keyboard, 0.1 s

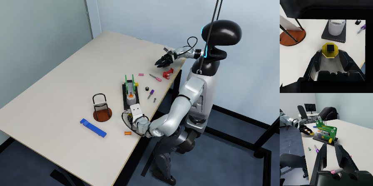R 109 699 891, -83 17 -53, -53 0 85, 20. L -30 815 609, -31 52 80, 93 0 36, 46. Camera 843, 0 73 69, 100 -1 0

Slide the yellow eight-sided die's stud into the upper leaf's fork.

L> a3 r15 w10 k1 e4 x45
